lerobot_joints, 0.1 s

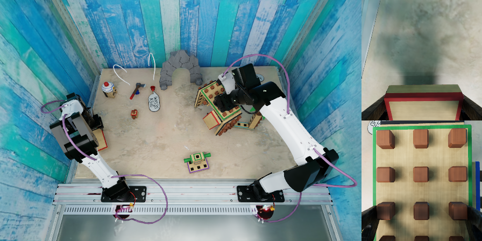R joints 26 83 90 -59 -4 -6, 329 -131 273, 50 33 -80, 55 -84 0, 77. L joints 31 109 78 -57 0 6, 302 485 41, 1 1 -100, 43 -90 0, 63. Camera -152 25 943, 49 2 -87, 0 -100 -2
{"right_j1.pos": 26.0, "right_j2.pos": 82.9, "right_j3.pos": 89.7, "right_j4.pos": -59.3, "right_j5.pos": -4.4, "right_j6.pos": -6.0, "right_grip.pos": 85, "left_j1.pos": 31.0, "left_j2.pos": 109.1, "left_j3.pos": 77.5, "left_j4.pos": -57.2, "left_j5.pos": 0.2, "left_j6.pos": 5.6, "left_grip.pos": 69}

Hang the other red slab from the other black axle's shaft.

{"right_j1.pos": 26.3, "right_j2.pos": 80.5, "right_j3.pos": 88.7, "right_j4.pos": -57.8, "right_j5.pos": -5.2, "right_j6.pos": -5.6, "right_grip.pos": 40, "left_j1.pos": 25.3, "left_j2.pos": 102.7, "left_j3.pos": 79.0, "left_j4.pos": -57.0, "left_j5.pos": 2.3, "left_j6.pos": 6.2, "left_grip.pos": 25}
